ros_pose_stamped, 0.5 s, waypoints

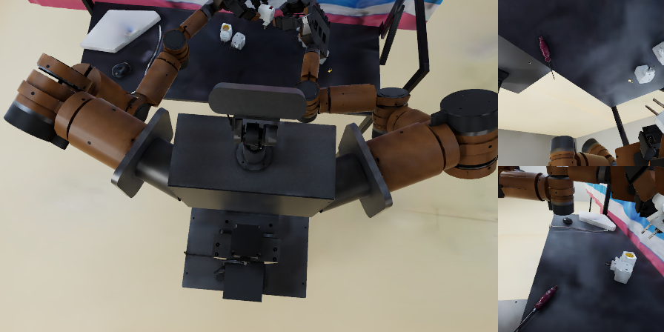R 509 -52 250, 19 90 -40, -74 40 54, 69, tips -95 -69 153, -115 -140 154, -92 -160 153, -37 -90 43, -19 -109 35. L 535 22 236, -43 -79 -43, 86 -21 -47, 33, tips -96 77 146, -102 123 148, -66 125 145, -36 90 44, -19 110 34. Camera -296 -2 1281, 27 1 -96, 8 -100 1
right_pose: {position: {x: 0.5093, y: -0.0517, z: 0.2503}, orientation: {x: -0.297, y: 0.782, z: 0.460, w: 0.297}}
right_gripper: {position: 0.0686}
right_thumb: {thumb_x: -0.0949, thumb_y: -0.0692, thumb_z: 0.1531}
right_index: {index_x: -0.1152, index_y: -0.1395, index_z: 0.1545}
right_middle: {middle_x: -0.0919, middle_y: -0.1596, middle_z: 0.1527}
right_ring: {ring_x: -0.0371, ring_y: -0.0902, ring_z: 0.0431}
right_little: {little_x: -0.0189, little_y: -0.1091, little_z: 0.0355}
left_pose: {position: {x: 0.5351, y: 0.0225, z: 0.2356}, orientation: {x: 0.581, y: 0.613, z: -0.517, w: 0.138}}
left_gripper: {position: 0.0329}
left_thumb: {thumb_x: -0.0962, thumb_y: 0.0769, thumb_z: 0.1462}
left_index: {index_x: -0.1023, index_y: 0.1226, index_z: 0.1479}
left_middle: {middle_x: -0.0665, middle_y: 0.1246, middle_z: 0.1449}
left_ring: {ring_x: -0.0364, ring_y: 0.0903, ring_z: 0.0437}
left_little: {little_x: -0.0187, little_y: 0.1095, little_z: 0.0344}

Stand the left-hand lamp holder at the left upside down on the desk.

right_pose: {position: {x: 0.5178, y: -0.0250, z: 0.2409}, orientation: {x: -0.306, y: 0.780, z: 0.455, w: 0.301}}
right_gripper: {position: 0.0676}
right_thumb: {thumb_x: -0.0950, thumb_y: -0.0685, thumb_z: 0.1537}
right_index: {index_x: -0.1149, index_y: -0.1391, index_z: 0.1545}
right_middle: {middle_x: -0.0915, middle_y: -0.1592, middle_z: 0.1527}
right_little: {little_x: -0.0192, little_y: -0.1093, little_z: 0.0349}
left_pose: {position: {x: 0.5348, y: 0.0224, z: 0.2354}, orientation: {x: 0.581, y: 0.613, z: -0.517, w: 0.138}}
left_gripper: {position: 0.0314}
left_thumb: {thumb_x: -0.0962, thumb_y: 0.0764, thumb_z: 0.1467}
left_index: {index_x: -0.1022, index_y: 0.1224, index_z: 0.1478}
left_ring: {ring_x: -0.0366, ring_y: 0.0905, ring_z: 0.0433}
left_little: {little_x: -0.0189, little_y: 0.1096, little_z: 0.0341}
